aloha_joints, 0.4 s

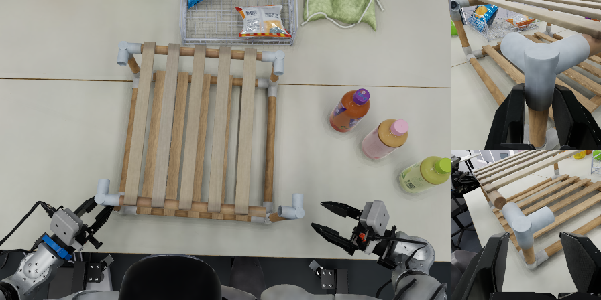R joints -35 -103 96 1 111 -51 83, 169 -231 152, 43 88 -19, 84 -47 -28, 45. L joints 25 95 -38 -16 -53 -62 -3, 199 178 121, 76 -62 -16, -63 -77 -2, 21. Camera 75 -54 947, 26 0 -96, 1 -100 0
[0.428, 1.656, -0.660, -0.285, -0.931, -1.090, -0.051, 0.26, -0.609, -1.799, 1.675, 0.020, 1.945, -0.891, 1.445, 0.54]

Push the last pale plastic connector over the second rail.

[0.438, 1.657, -0.662, -0.288, -0.928, -1.090, -0.039, 0.13, 0.191, -1.517, 1.102, -0.049, 1.857, -1.240, 1.189, 0.56]
